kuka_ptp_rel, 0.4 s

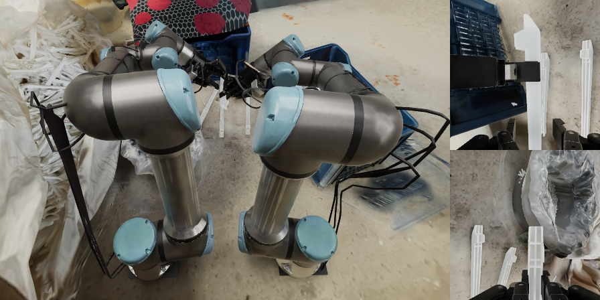R joints 81 -80 108 -109 -46 -13, 531 -3 191, 0 71 -71, 0 71 71, 17. L joints -82 -109 -97 -72 46 12, 600 5 190, 0 -70 -71, 0 71 -70, 49. Camera -172 16 934, 53 -2 -85, -2 -100 1

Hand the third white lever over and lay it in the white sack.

R: GRIP(0.5)
L: PTP_REL {A1 0.01, A2 0.00, A3 0.04, A4 -0.05, A5 0.00, A6 0.01}
L: GRIP(49.6)
